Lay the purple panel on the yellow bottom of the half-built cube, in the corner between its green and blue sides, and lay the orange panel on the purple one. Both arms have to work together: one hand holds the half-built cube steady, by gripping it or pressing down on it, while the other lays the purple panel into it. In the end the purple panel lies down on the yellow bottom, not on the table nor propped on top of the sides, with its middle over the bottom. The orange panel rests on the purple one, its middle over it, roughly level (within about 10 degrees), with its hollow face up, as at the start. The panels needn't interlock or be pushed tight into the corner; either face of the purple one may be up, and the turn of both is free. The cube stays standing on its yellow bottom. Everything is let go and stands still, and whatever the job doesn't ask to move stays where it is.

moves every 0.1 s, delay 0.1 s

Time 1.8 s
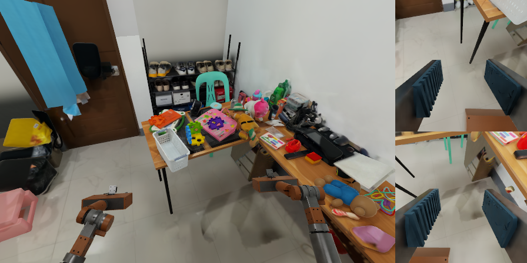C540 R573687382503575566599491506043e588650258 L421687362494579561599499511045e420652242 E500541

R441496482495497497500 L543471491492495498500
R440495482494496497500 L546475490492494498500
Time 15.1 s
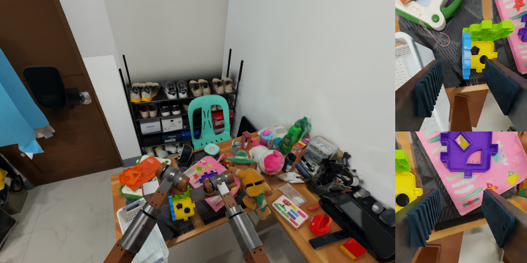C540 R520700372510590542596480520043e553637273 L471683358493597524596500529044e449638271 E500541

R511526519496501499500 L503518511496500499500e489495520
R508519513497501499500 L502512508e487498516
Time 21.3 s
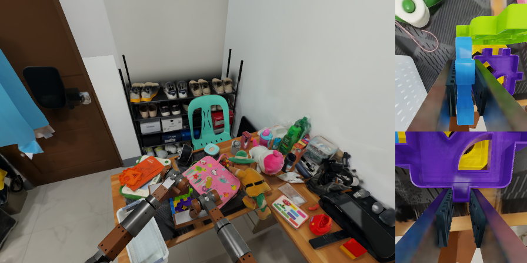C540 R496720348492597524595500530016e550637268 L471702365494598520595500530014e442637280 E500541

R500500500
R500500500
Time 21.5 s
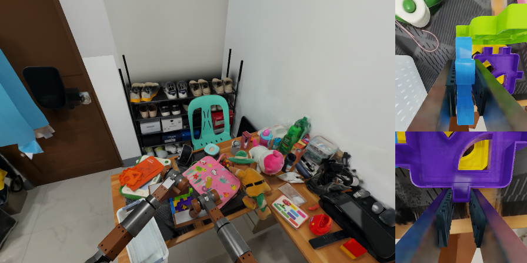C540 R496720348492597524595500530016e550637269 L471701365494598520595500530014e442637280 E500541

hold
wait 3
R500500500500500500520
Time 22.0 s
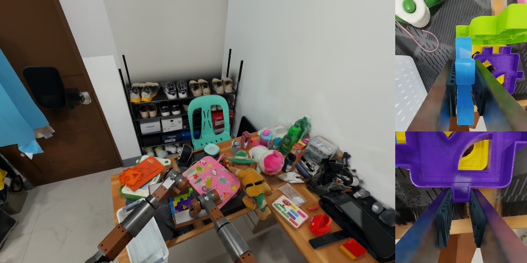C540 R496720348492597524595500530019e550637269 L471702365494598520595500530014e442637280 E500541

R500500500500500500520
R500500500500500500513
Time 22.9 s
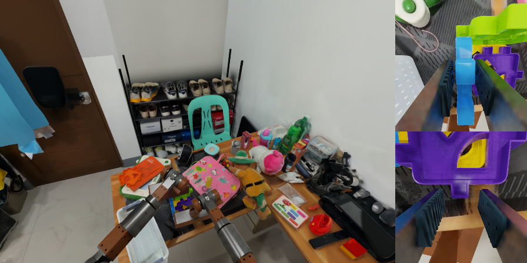C540 R498715346492597524595500530035e550639265 L471701365494598519595500530034e442637280 E500541

R527465482 L500482500
R540469479501500500500 L495468503501502500500
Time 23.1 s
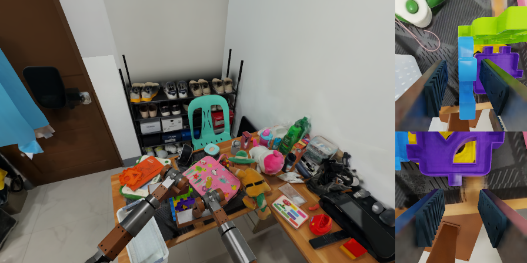C540 R503709343492597524595500530035e553641260 L471698364494598519595500530035e442637280 E500541

R549471478502500501500 L489456504501503500500
R552472477 L467473512501508500540e472502511
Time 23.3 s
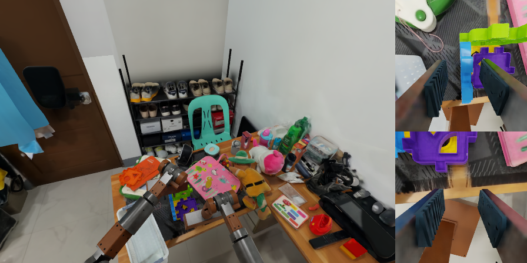C540 R516701337491596526595500530035e560645252 L467688366496598520597499525040e438636283 E500541

R552472477 L448494519502513499540e453507511
R551472478502501500500 L438501522502513500535
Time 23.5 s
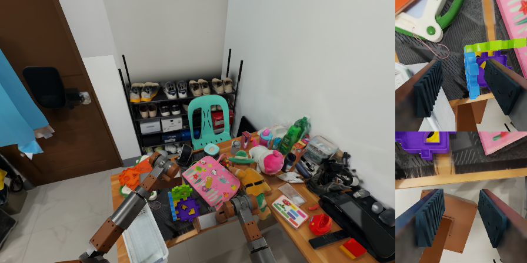C540 R524696334491596526595501530035e564647248 L459687368498598521599499517057e432637284 E500541

R550473479 L438502520502512501522
R542478482 L439502520502513501510
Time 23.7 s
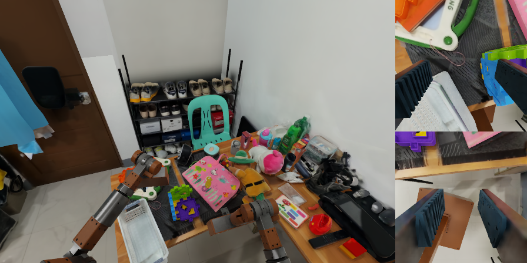C540 R535690329491596527595500530035e570649244 L446688372500598522600499507079e421638285 E500541

R536481486 L439503520501514500500
R525486490 L441506519501512500500
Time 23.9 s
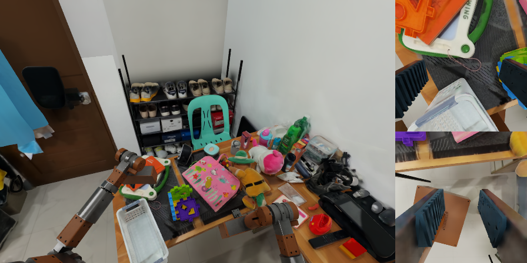C540 R543686326491596527596500530035e574650242 L433689376503597523600498495079e410638287 E500541

R517490494 L443509519502512501500
R508496497e509501498 L452519515501511501500
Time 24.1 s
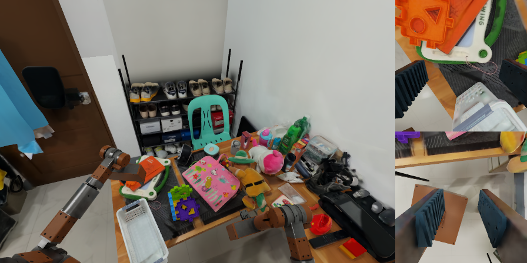C540 R547683325491596527596500529035e577651241 L419692381505597524599499483079e399636288 E500541

R502499500 L461526511501509500500
L471529507501507500500
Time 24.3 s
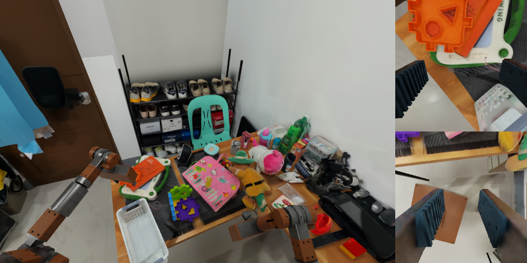C540 R548683325492596527596500529035e578651241 L412698383507597525597499477079e394635288 E500541

L479531505500506500500
L485523503500504500500
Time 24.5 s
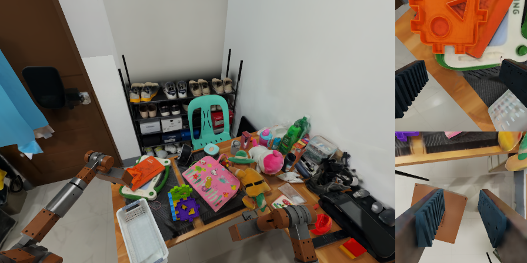C540 R548683325492596527596500529035e578651241 L408705384508597524596498473079e392634288 E500541

L490515502500502501500
L496507501
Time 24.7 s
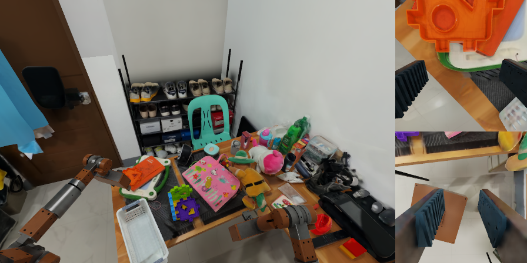C540 R548683325492596527596500529035e578651241 L406707384508597524596499472079e391634288 E500541

hold
hold
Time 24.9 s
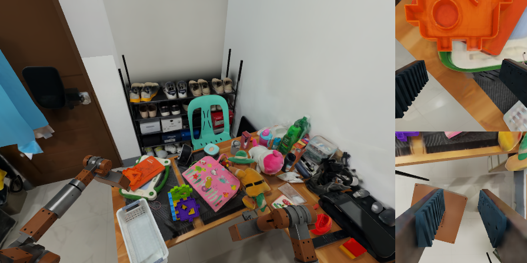C540 R548683325492596527596500529035e578651241 L406708384508597524596499472079e391634288 E500541

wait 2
L500502506
L500505511499500500500
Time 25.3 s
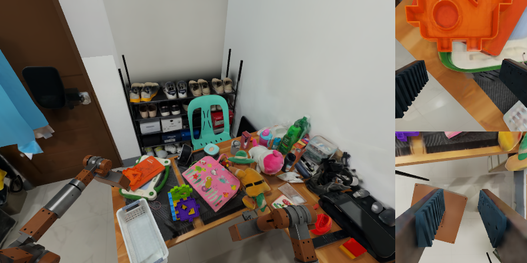C540 R548683325492596527596500529035e578651241 L405708385508597524596499472079e391633289 E500541

L500508509
L502511506
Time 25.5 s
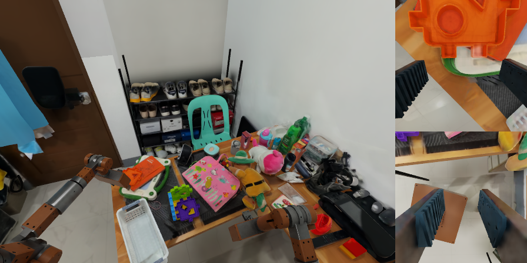C540 R548683325492596527596500529035e578651241 L405709388508597524596499472079e392632292 E500541

L503509505
L503506506
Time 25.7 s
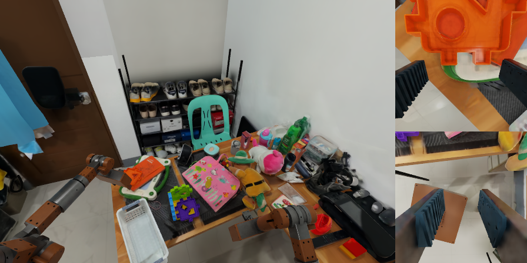C540 R548683325492596527596500529035e578651241 L406713388508597523596499472079e393631293 E500541

L501502505500500500493
L500499501500500500493
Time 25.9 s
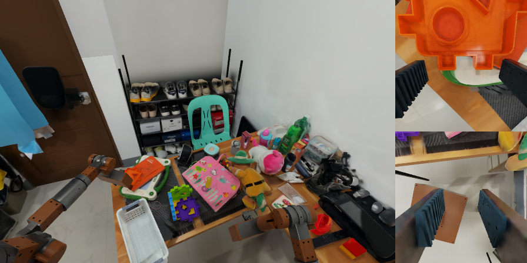C540 R548683325492596527596500529035e578651241 L406713389508597523596499472075e394630294 E500541

L500499500500500500486
L500500500500500500486
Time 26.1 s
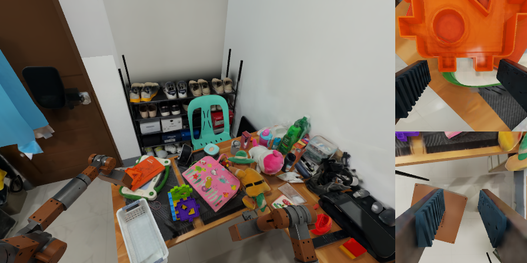C540 R548683325492596527596500529035e578651241 L406713389508597523596499472065e394630294 E500541

L500500500500500500486
L500500500500500500486
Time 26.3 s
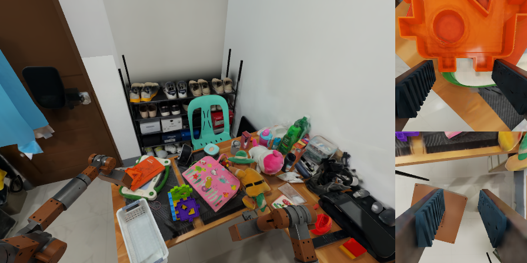C540 R548683325492596527596500529035e578651241 L406713389508597523596499472057e394630294 E500541

L501500500500500500486
L500500500500500500486
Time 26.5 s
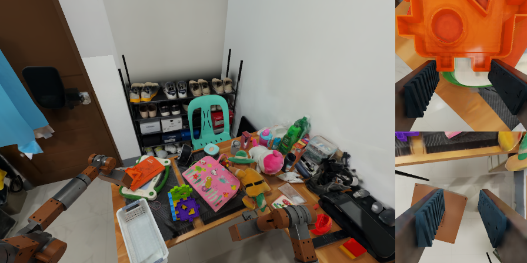C540 R548683325492596527596500529035e578651241 L406713389508597523596499472054e394630294 E500541

L500500500500500500493
L500500500500500500493
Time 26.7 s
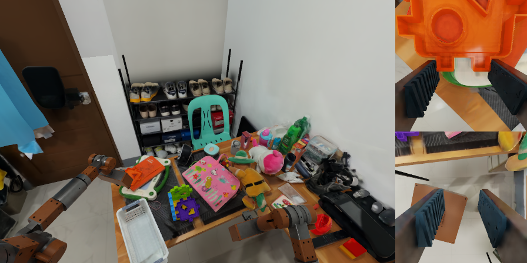C540 R548683325492596527596500529035e578651241 L406713389508597523596499472054e394630294 E500541

L500500500500500500493
hold
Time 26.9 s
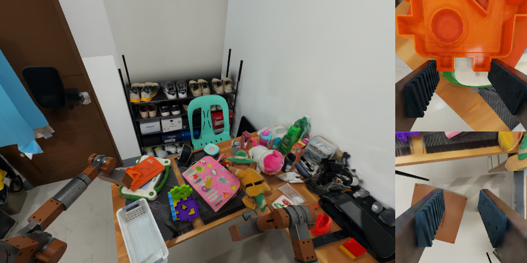C540 R548683325492596527596500529035e578651241 L406713389508597523596499472054e394630294 E500541

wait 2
L500491500
L500482500
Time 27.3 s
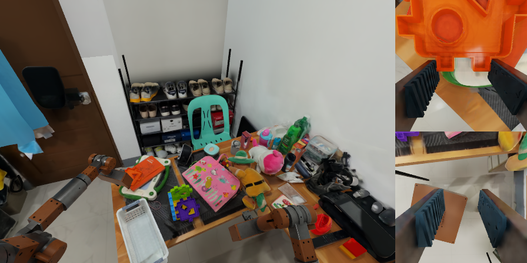C540 R548683325492596527596500529035e578651241 L407712389508597523596499471054e394630294 E500541

L507469497500498500490
L513459493500497500490
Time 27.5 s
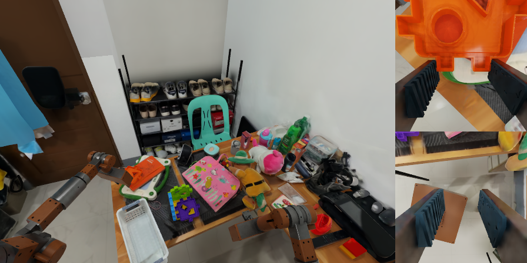C540 R548683325492596527596500529035e578651241 L408705389508597523596499473054e394631294 E500541

L530463486501494500490
L545469479501491500490
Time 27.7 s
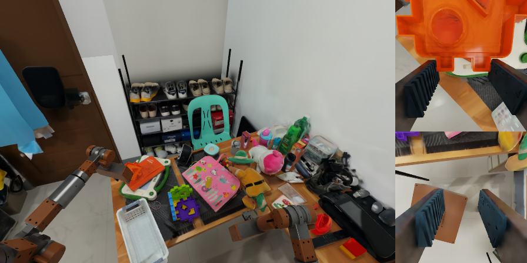C540 R548683325492596527596500529035e578651241 L415694385505597524598500480054e397633291 E500541

L552475475500492499490
L552478475500492499490
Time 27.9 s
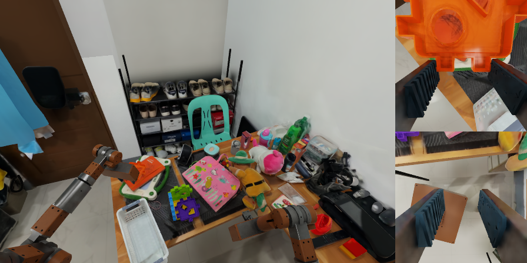C540 R548683325492596527596500529035e578651241 L424690381504597524599499484054e402636289 E500541

L554486474500491499490
L556492474501491500490
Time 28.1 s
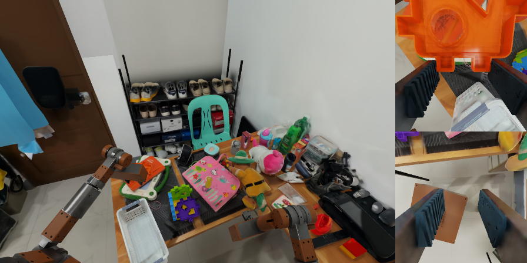C540 R548683325492596527596500529035e578651241 L435687376503597525600499492054e410638286 E500541

L557497473500491500490
L558500472500491499490
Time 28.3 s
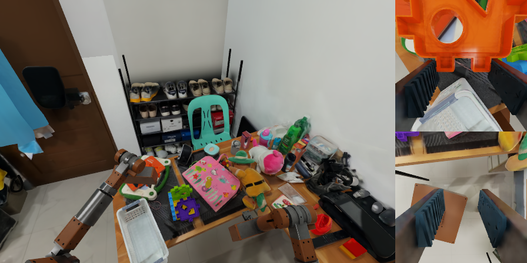C540 R548683325492596527596500529035e578651241 L447686371500597525600500499054e419640283 E500541

L558500472500491499490
L557501472500491500490
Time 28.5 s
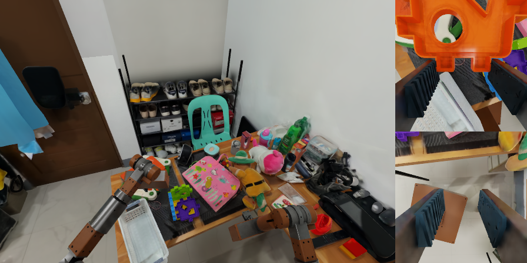C540 R548683325492596527596500529035e578651241 L459686365499597526600499507054e429640279 E500541

L557500472500491500490
L558500471499491499490
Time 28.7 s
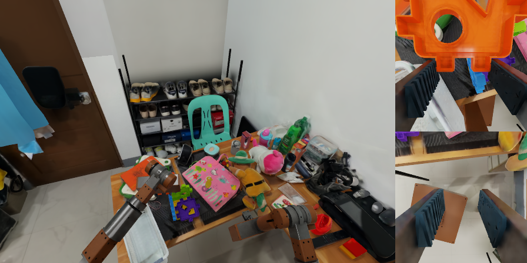C540 R548683325492596527596500529035e578651241 L474686358496597526599499516054e440640275 E500541

L557500473500491499490
L556500473500491500490
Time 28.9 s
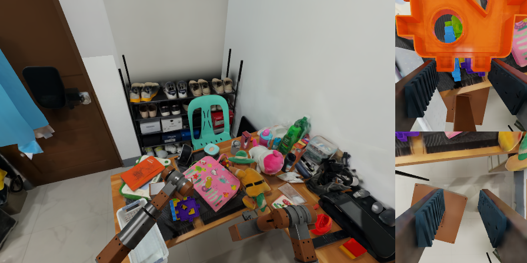C540 R548683325492596527596500529035e578651241 L483686354495597526598499522054e447638273 E500541

L550510474499492500490
L545519478500493500490e519493495
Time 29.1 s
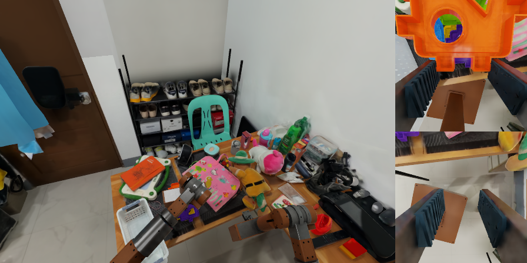C540 R548683325492596527596500529035e578651241 L495687349493597525596499528054e454636270 E500541

L523533487500496500490e499500502
L502543498
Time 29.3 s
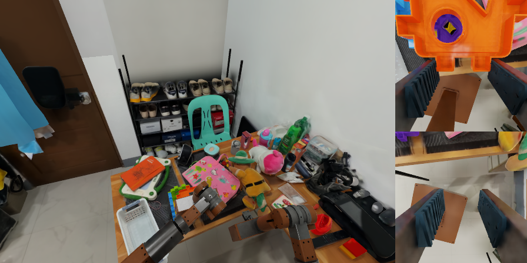C540 R548683325492596527596500529035e578651241 L502694346494597525595498531054e455636270 E500541

L494541502
L493538501
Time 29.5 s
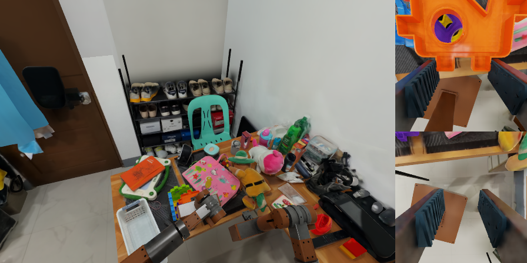C540 R548683325492596527596500529035e578651241 L501703346493597525595499531054e454637270 E500541

L494527501
L495517501e489501509
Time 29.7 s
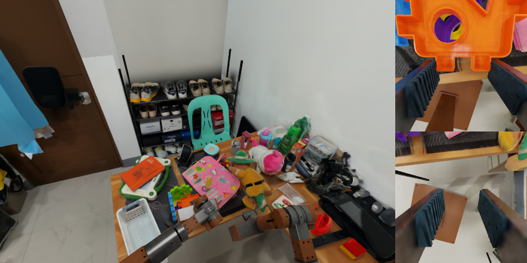C540 R548683325492596527596500529035e578651241 L499711346493597524595499532054e451637271 E500541

L498508501e492500509
L498501502
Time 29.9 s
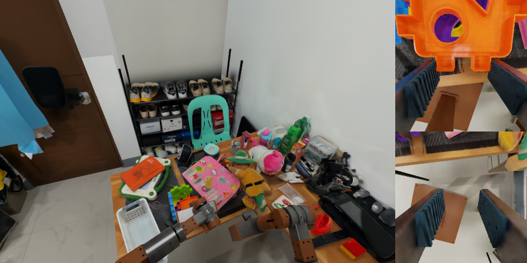C540 R548683325492596527596500529035e578651241 L499712346492597524595499532054e450638272 E500541

hold
hold
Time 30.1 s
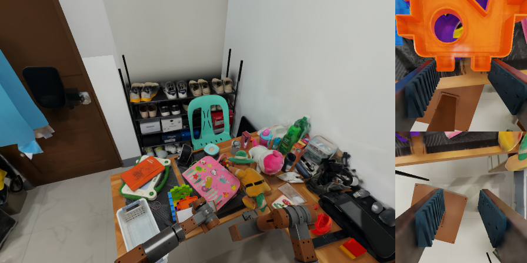C540 R548683325492596527596500529035e578651241 L499712347493597524595499532054e450638272 E500541

hold
L499501500
L498502501
L497503501
L497503501
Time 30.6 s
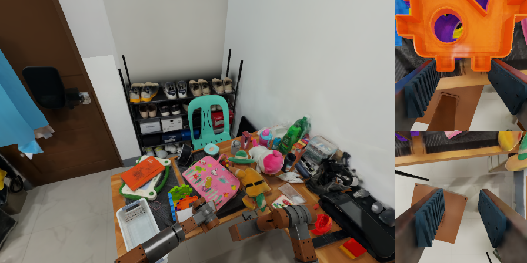C540 R548683325492596527596500529035e578651241 L498713347493597525595499532054e449638272 E500541

L498501501e494499508
L498501501e493499509
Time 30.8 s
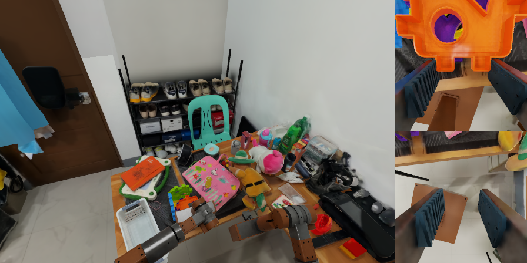C540 R548683325492596527596500529035e578651241 L498713347493597524595499532054e448638273 E500541

L497502502
L497503502
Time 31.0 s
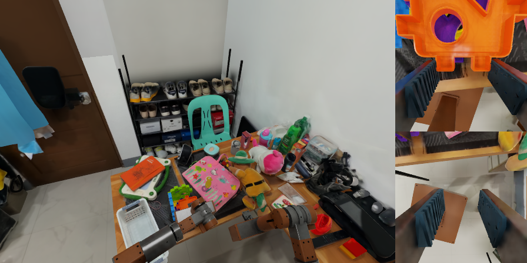C540 R548683325492596527596500529035e578651241 L497714347492597524595499532054e447638274 E500541

L497503501
L498501501
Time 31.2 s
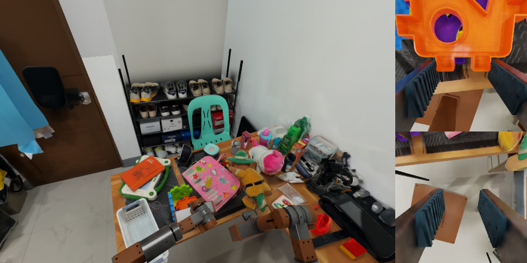C540 R548683325492596527596500529035e578651241 L497714347492597525595499532054e447638274 E500541

L499502501500499501490
L500503500
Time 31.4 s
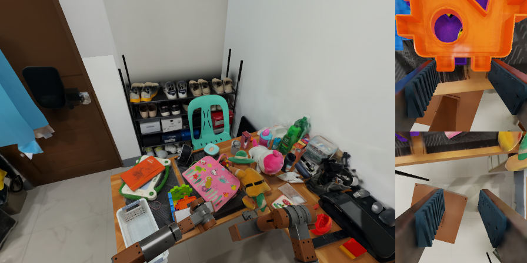C540 R548683325492596527596500529035e578651241 L496715347491597524595500532054e447638274 E500541

L499504500e496499505
L499503501e495499505
